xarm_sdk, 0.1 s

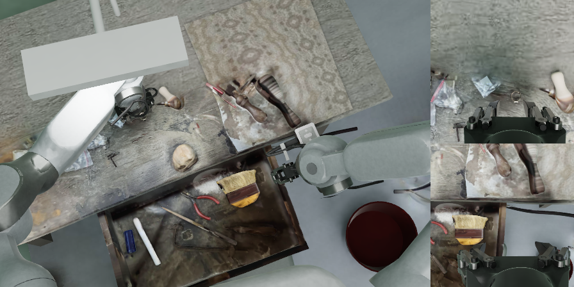R 334 -256 78, 18 3 -98, 17 -99 0, 89. L 566 78 36, 5 2 -100, 22 -98 -1, 44. Camera 118 -10 1330, 25 -6 -97, -24 -97 0
right.set_servo_cartesian([334.2, -255.9, 78.4, 179.8, -10.2, 9.6])
right.set_gripper_position(846)
left.set_servo_cartesian([565.8, 78.0, 36.0, -179.5, -3.2, 12.8])
left.set_gripper_position(419)

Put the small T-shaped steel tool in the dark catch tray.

right.set_servo_cartesian([334.2, -255.9, 78.4, 179.8, -10.2, 9.7])
right.set_gripper_position(850)
left.set_servo_cartesian([548.7, 94.5, 55.0, -180.2, -3.4, 13.8])
left.set_gripper_position(443)
